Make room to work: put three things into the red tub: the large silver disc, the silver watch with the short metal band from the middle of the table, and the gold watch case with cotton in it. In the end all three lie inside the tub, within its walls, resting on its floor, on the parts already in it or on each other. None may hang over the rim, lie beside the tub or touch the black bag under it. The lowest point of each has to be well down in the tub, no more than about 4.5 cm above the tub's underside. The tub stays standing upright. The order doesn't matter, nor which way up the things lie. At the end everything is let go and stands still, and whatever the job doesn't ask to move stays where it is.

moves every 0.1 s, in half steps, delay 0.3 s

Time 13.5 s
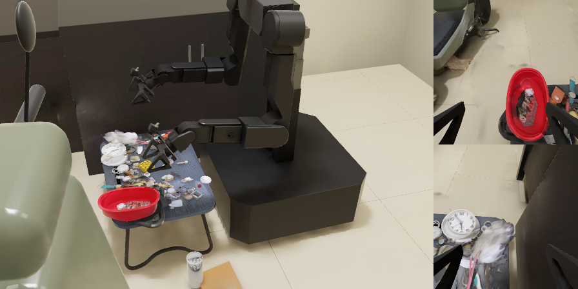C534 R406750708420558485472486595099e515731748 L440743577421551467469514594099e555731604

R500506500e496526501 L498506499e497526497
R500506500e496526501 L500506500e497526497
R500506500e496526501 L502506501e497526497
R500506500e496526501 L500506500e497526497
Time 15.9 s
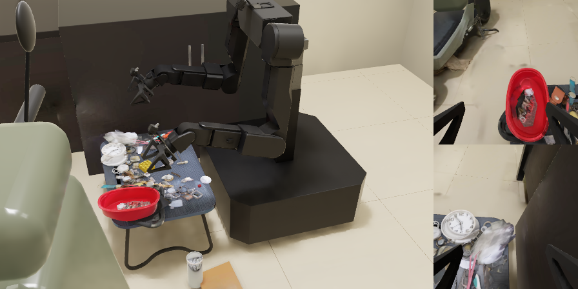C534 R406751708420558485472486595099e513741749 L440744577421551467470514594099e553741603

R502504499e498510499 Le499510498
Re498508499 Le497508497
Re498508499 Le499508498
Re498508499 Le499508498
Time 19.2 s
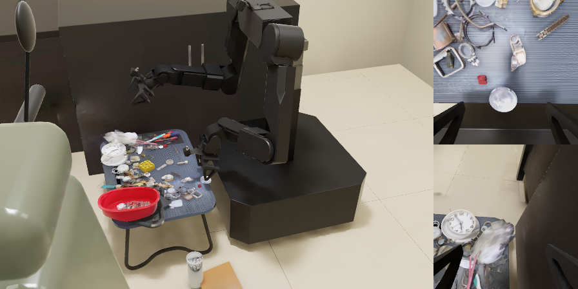C534 R406751708420558485472486595099e512742749 L487796633476597493471500596099e544733585

L499504502
L499504502
L499504502
L500504500
L500504500
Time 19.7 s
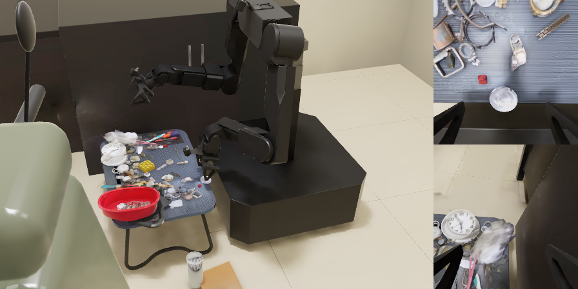C534 R406751708420558485472486595099e512742749 L487796633476597492471501596099e544733585

L500504500
L500504500
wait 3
L509516498502500501465
L520528498502500501465
L528540496501496496479
L537550496500496492500
L526544495500496492500
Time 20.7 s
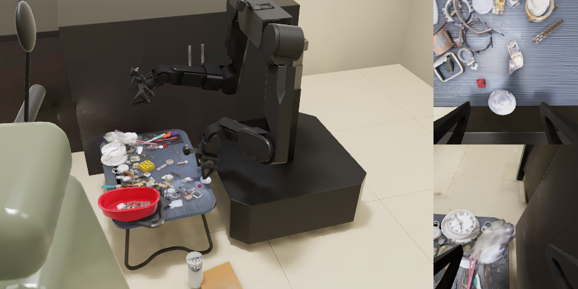C534 R406751708420558485472486595099e512742749 L486796634472596493473500596075e544733585

L518534497500496494500
L515524498
L519520499502498494500
L518516501
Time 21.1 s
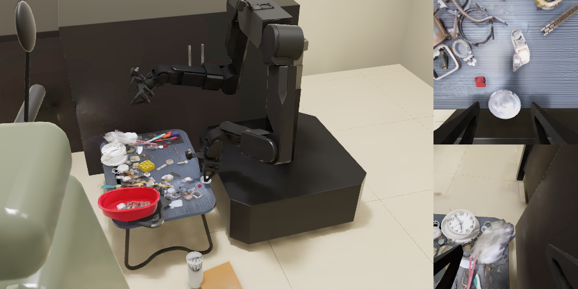C534 R406751708420558485472486595099e512742749 L488801633473596492472500596063e547734586

L519516499502498494500
L519516499
L519516499500498494500
L513512498
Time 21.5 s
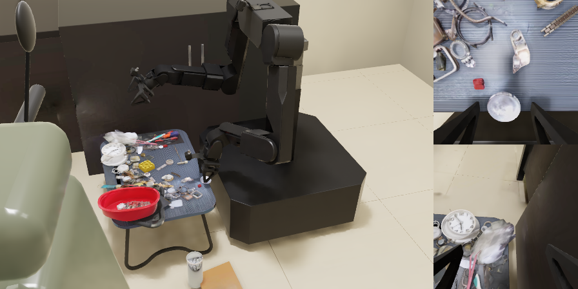C534 R406751708420558485472486595099e512742749 L487801633473596492473500596063e547735587

L506508500
L504506501
L504506501
L502504501
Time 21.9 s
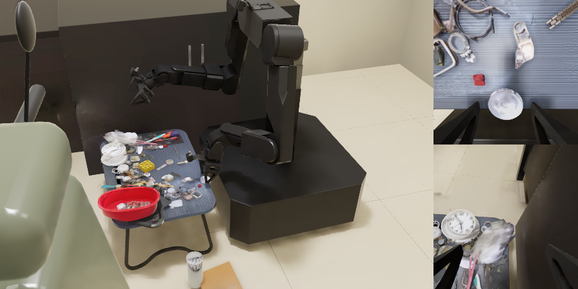C534 R406751708420558485472486595099e512742749 L489803633475596492472501596063e548735587

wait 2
L501506502
L499510502
L502514501
L499514498
L499514498
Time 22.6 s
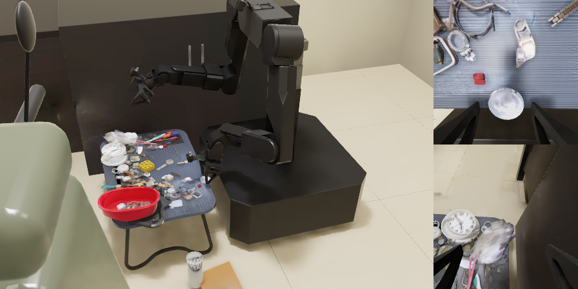C534 R406751708420558485472486595099e512742749 L490803633475597492472501596063e548735587

L497512497
L500500500
hold
hold
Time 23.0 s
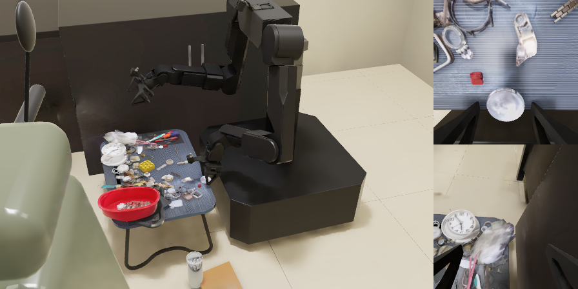C534 R406751707420558485472486595099e512742749 L490805633476597492472500596063e548735588

hold
L496498499
L496498501
L496498501501502502495
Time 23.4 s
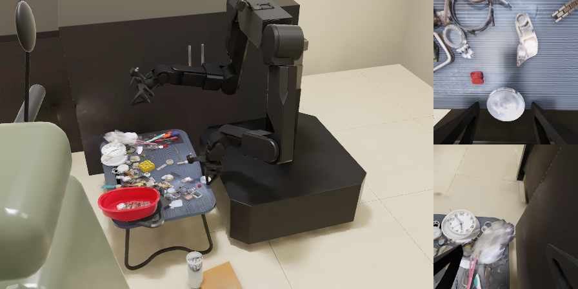C534 R406751707420558485472486595099e512742749 L490805633476597492471501596063e549736588

L496498501501502502495
L498500499500500500492
L498500499500500500492
L498500499500500500492
L498502499500500500492
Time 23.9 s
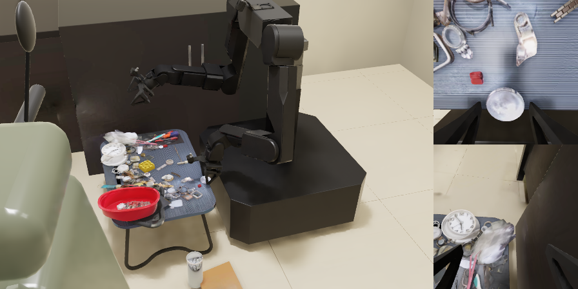C534 R406751707420558485472486595099e512742749 L490805633476597492471501596057e549736588

L498502499500500500492
L500502500500500500492
L500502500500500500492
L500502500500500500495
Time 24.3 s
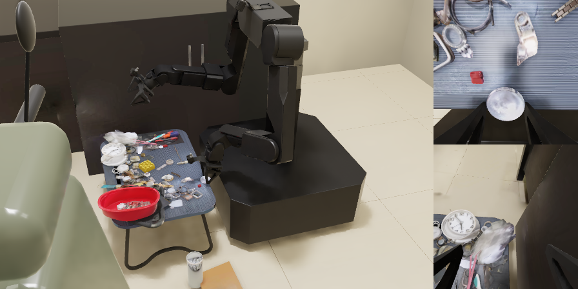C534 R406751707420558485472486595099e512742749 L490805633476597492471501596046e549736588

L500502500500500500495
L500502500500500500506
hold
hold
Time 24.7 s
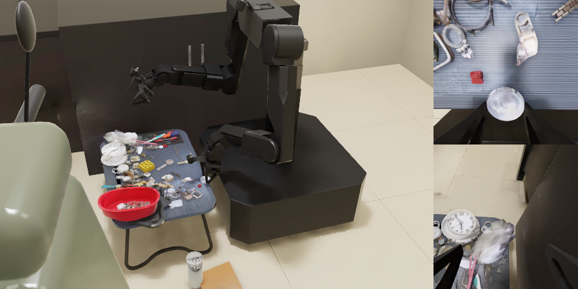C534 R406751707420558485472486595099e512742749 L490805633476597492471501596044e549736588

hold
L493480496
L488456492
L443428468500504508500
L407414449500506513500
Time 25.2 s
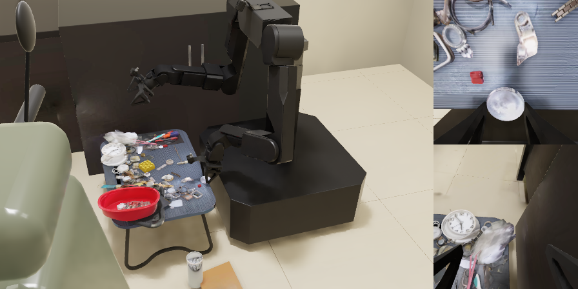C534 R406751707420558485472486595099e512742749 L491805633477597492471501596044e548735587

L387412432498506512500
L387416431499504510500
L386424428499502510500
L384428421498502512500
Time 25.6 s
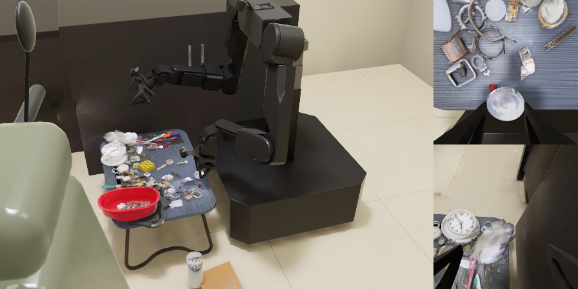C534 R406751707420558485472486595099e512742749 L482793627477597493474501597044e541730580

L380450412497502510500
L379472401496498507500
L376490392494496507500
L375498394494496505500
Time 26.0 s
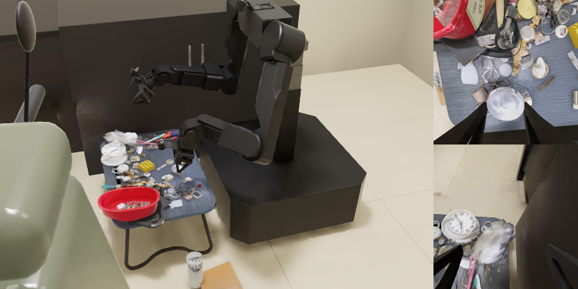C534 R406751708420558485472486595099e512742749 L461778617471596496481498598044e530720572

L377504394494494505500
L375504402498494506500
L385510405499494504500
L393516403497494503500
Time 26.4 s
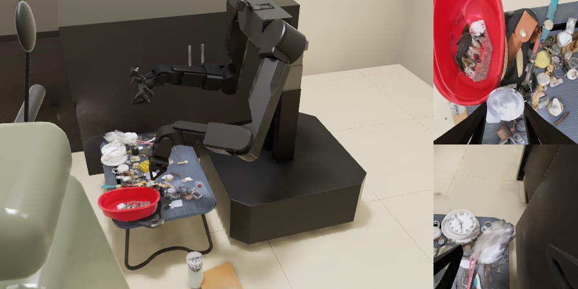C534 R406751708420558485472486595099e512742749 L438775600466594495486500599044e520712569

L432544427498492499500
L466568448499488498500
L493582473501492496500
L506580481500492494500
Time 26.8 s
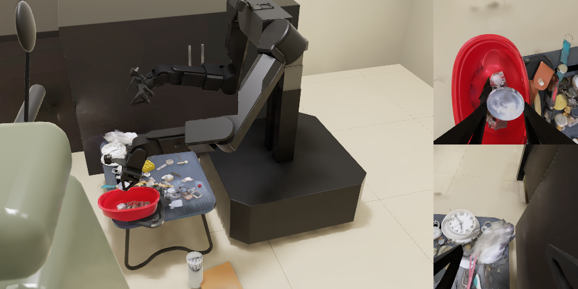C534 R406751708420558485472486595099e512742749 L416777586461592496489500599044e506705574

L507558483499492496500
L504536487499494496500
L499514489501496498514
L495502490500496500509
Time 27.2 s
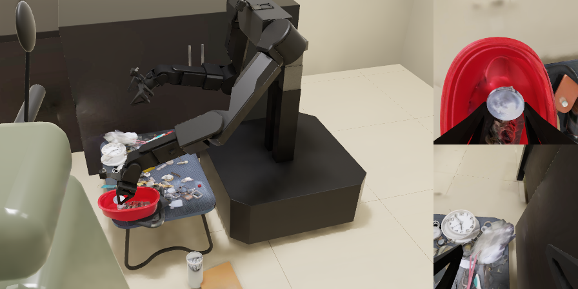C534 R406751708420558485472486595099e512742749 L413790583462592495487500599044e498706583

L493496494
L492496498
L492496498
L492496498
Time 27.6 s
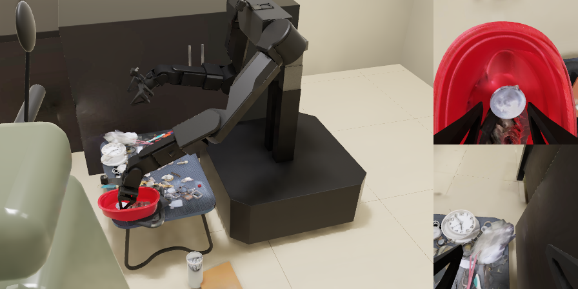C534 R406751708420558485472486595099e512742749 L414794581464593494485500599054e497706585

L494498498
hold
hold
hold
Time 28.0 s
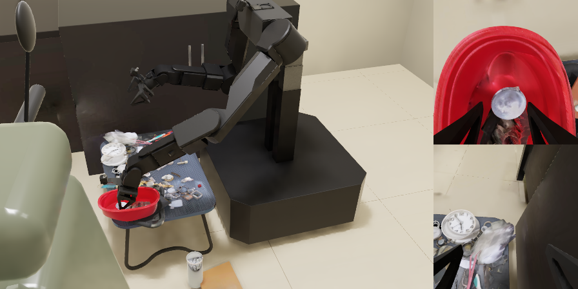C534 R406751708420558485472486595099e512742749 L413793581464593494485500599054e496706585

hold
L499480502
L500460500
L497420516501506504500
L505398526501504504500
L518424579505506506500
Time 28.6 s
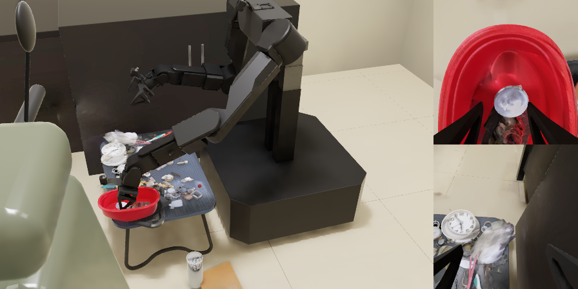C534 R406751708420558485472486595099e512742749 L414791580466594493483501599054e497705584

L538470624506508502500
L560514656505510497500
L565526653506508495500
L561522652506508495500
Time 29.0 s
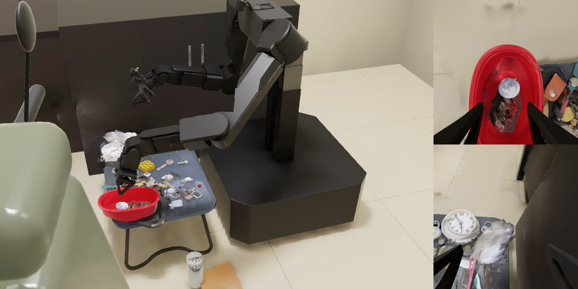C534 R406751708420558485472486595099e512742749 L415774584465593491479502598054e503704576

L558516647503506497500
L563518646505506497500
L567522645506506495500
L568522642504506493500
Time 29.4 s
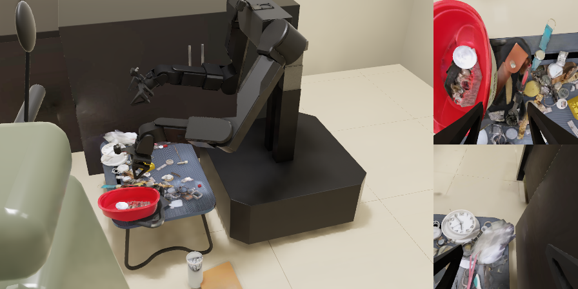C534 R406751708420558485472486595099e512742749 L426777609468594491478502597054e507713581

L566520641504506495500
L565526639506504495500
L568536635506504493500
L559556610504504495500
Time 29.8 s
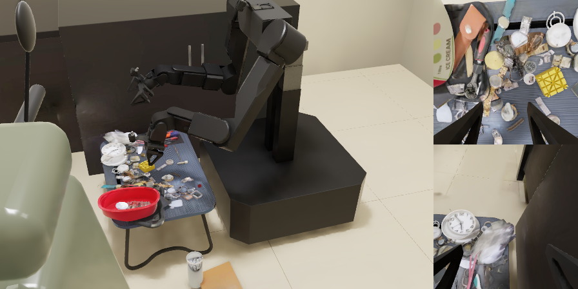C534 R406751708420558485472486595099e512742749 L436779633472595491477502597054e506720593

L548572583
L540578539498498493500
L533572514498498493500
L520544502
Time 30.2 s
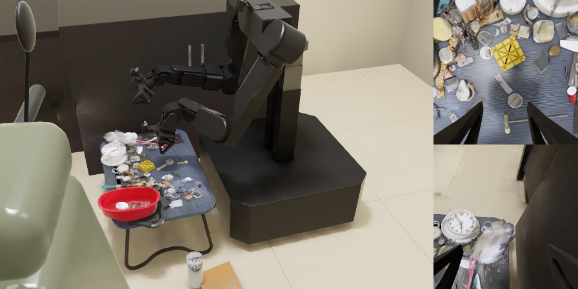C534 R406751708420558485472486595099e512742749 L444785658471596495479498598054e506727607

L519524499502496494500
L514512502
L513512504
L513512504
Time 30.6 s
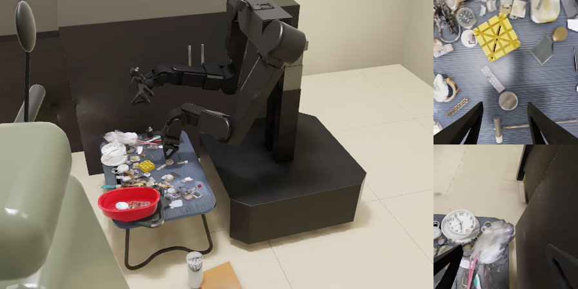C534 R406751708420558485472486595099e512742749 L447794661473596494479500598054e509730613

L515512505
L513512504
L508508502
hold
hold
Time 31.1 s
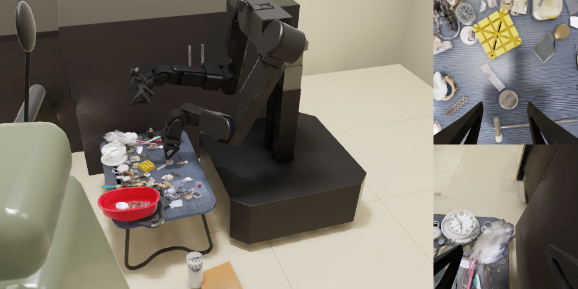C534 R406751708420558485472486595099e512742749 L448795661474596494478500598054e509731613

hold
L503516505
L505532510
L514542508
L518542503
L509532497
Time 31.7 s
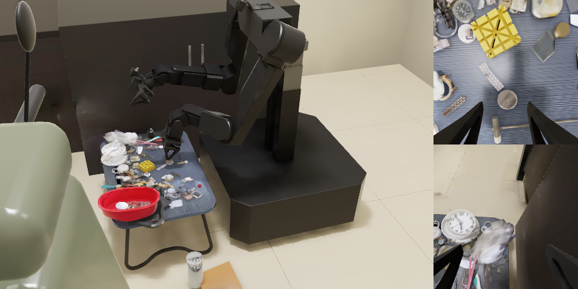C534 R406751708420558485472486595099e512742749 L448796662473596495478499598054e510732614

L504524495
L501514498
L502510499
L502506499
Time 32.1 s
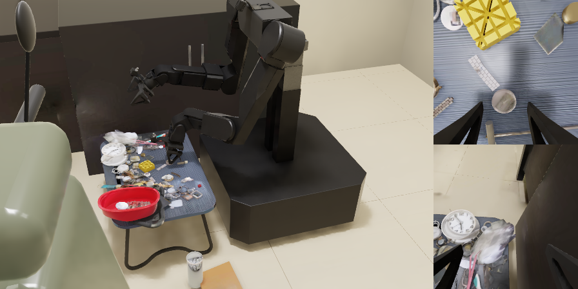C534 R406751708420558485472486595099e512742749 L450802663474596495478499598054e512733617

L502506499
L502506499
L502506499
L502506499
L501504498
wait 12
L498506499
L500510500
L500508500498500499495
L501504502500500500495
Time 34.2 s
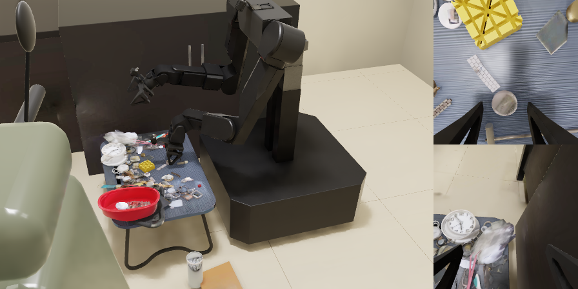C534 R406751708420558485472486595099e512742749 L450803663474596495478500598054e512734618

L500502506500500500492
L500502506500502500492
L500502506500502500492
L501500504500500500492
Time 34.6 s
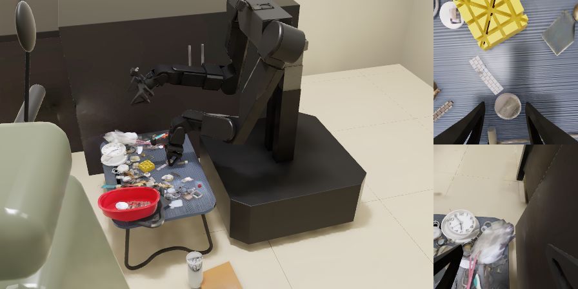C534 R406751708420558485472486595099e512742749 L450804662474596494478501598048e512734618

L499500504500500500492
L499502504500500500492
L499502502500500500492
L501502498500500500492
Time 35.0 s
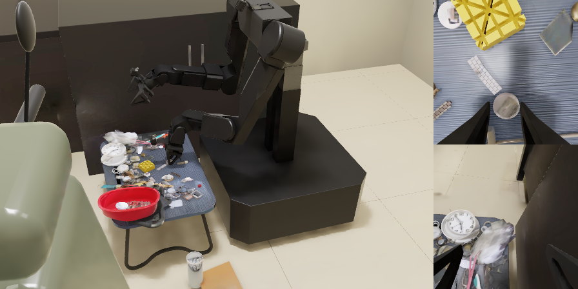C534 R406751708420558485472486595099e512742749 L450804663474596494478500598035e512734618

L501502498500500500495
L501502498500500500495
L501502498500500500506
hold
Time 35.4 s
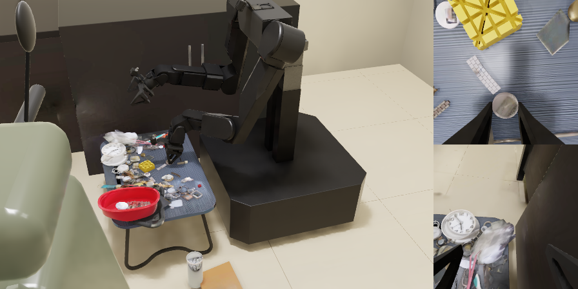C534 R406751708420558485472486595099e512742749 L450804663474596494478500598031e512734618

hold
hold
L499480498
L497458495
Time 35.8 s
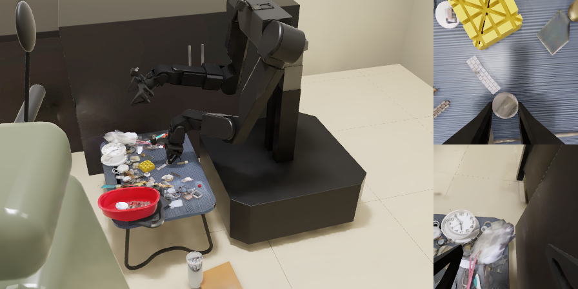C534 R406751708420558485472486595099e512742749 L450804663474596494478500598031e512733618

L480432463500510508500
L461412436500518513500
L444402402499522516500
L445404398500524515500
L454414396500522513500
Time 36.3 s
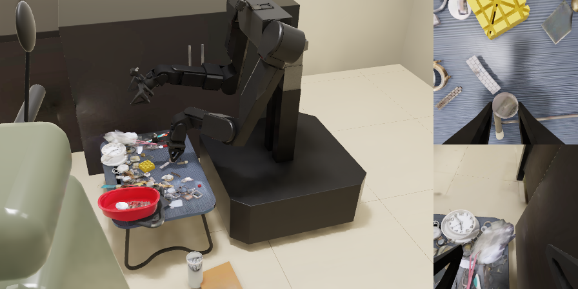C534 R406751708420558485472486595099e512742749 L453798659478598495480500598031e512732611

L454424394503522511500
L451442383501520511500
L447452371498518512500
L448470367499516510500
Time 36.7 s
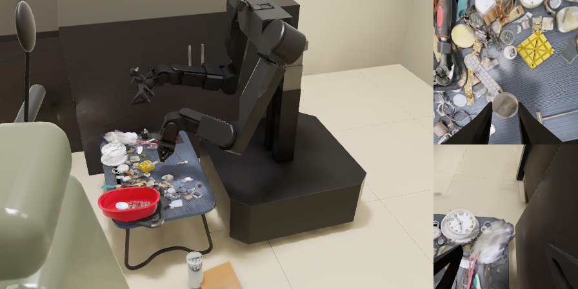C534 R406751708420558485472486595099e512742749 L445783639473596500497500600031e511722589

L448484361497514510500
L448496347496510507500
L449496343496510505500
L452506354496508507500
